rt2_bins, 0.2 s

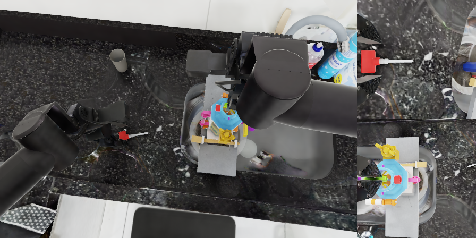R 426 -62 240, 0 0 -100, 100 0 0, 4. L 360 251 34, 12 -35 -93, -96 -29 -2, 54. Camera 160 48 884, 31 4 -95, 12 -99 0

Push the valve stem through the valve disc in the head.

0 128 128 128 128 128 128 255 128 129 129 100 119 129 118
